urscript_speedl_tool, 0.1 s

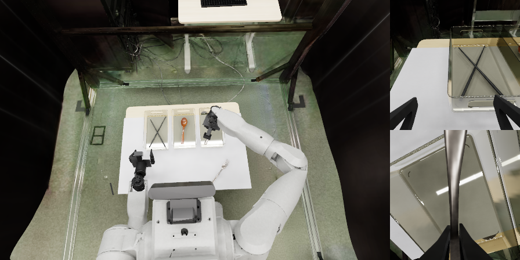R 110 1219 506, 1 100 0, -93 1 37, 11. L -294 1217 361, -4 35 93, 100 1 4, 89. Camera 1333, 1 93 38, 100 -1 0

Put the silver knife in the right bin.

speedl(in_tool([-0.085, 0.027, 0.154, -0.05, -0.04, 0.04]), a=5) # right
rq_move(255) # right
speedl(in_tool([0.000, 0.000, 0.000, 0.00, 0.00, 0.00]), a=5) # left
rq_move(3) # left
